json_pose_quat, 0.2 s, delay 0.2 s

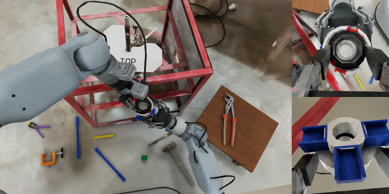R 379 -81 576, 38 73 56, -89 46 1, 76. L 380 -78 601, -26 -44 -86, -86 52 -1, 48. Camera 170 -26 1297, 32 -9 -94, -14 -99 5
{"right": {"position": [0.379, -0.081, 0.576], "rotation": [0.754, -0.239, 0.402, 0.462], "gripper": 0.076}, "left": {"position": [0.380, -0.078, 0.601], "rotation": [0.230, 0.473, -0.840, 0.133], "gripper": 0.048}}

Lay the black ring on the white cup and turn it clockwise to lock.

{"right": {"position": [0.380, -0.083, 0.577], "rotation": [0.756, -0.238, 0.399, 0.461], "gripper": 0.034}, "left": {"position": [0.382, -0.079, 0.600], "rotation": [0.240, 0.387, -0.883, 0.111], "gripper": 0.004}}
